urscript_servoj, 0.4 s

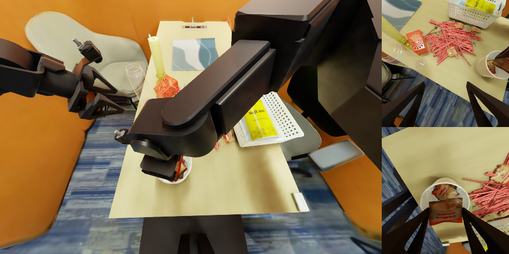R joints -89 -5 105 -127 -97 -57 69, 313 73 120, 0 1 -100, 96 -27 0, 63. L joints 67 -75 -73 119 82 -18 -50, 464 226 187, 29 -55 -79, -88 -47 1, 82. Torso joints 120. Base. Camera 221 24 444, 51 -2 -86, -2 -100 1
servoj([-1.5454, -0.0925, 1.8277, -2.2144, -1.6941, -0.9992, 1.2112]) # right
rq_move(93) # right
servoj([1.1741, -1.3043, -1.2797, 2.0821, 1.4320, -0.3150, -0.8752]) # left
rq_move(46) # left
set_torso([0.120])
set_base([0.000, 0.000, 0.0000])

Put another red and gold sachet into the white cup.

servoj([-1.5454, -0.1007, 1.8380, -2.2144, -1.6961, -0.9980, 1.2112]) # right
rq_move(100) # right
rq_move(47) # left
set_base([0.000, 0.000, 0.0003])
